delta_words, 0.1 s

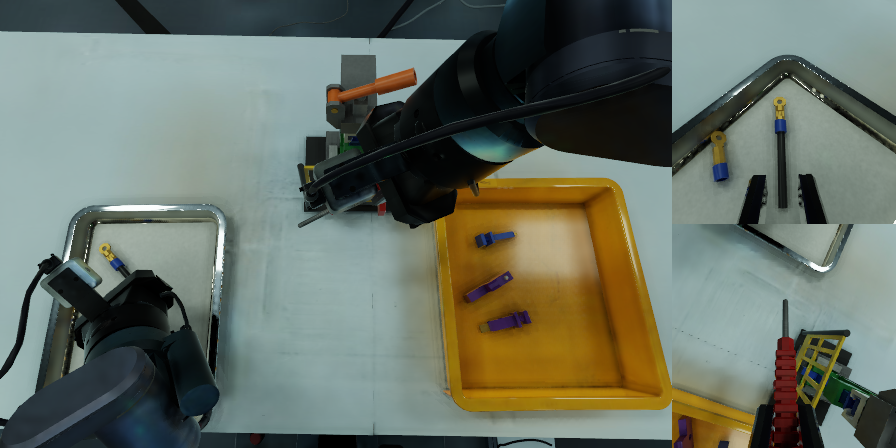R 49 377 159, -37 93 3, -42 -19 89, 16. L -300 536 59, -51 68 53, 72 0 70, 22. Camera 612, 1 96 29, 100 -1 0

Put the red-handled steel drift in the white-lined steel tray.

R left 1 down 1 near 1 tipaway 0 close 16 L right 2 down 1 away 1 tipright 1 open 1
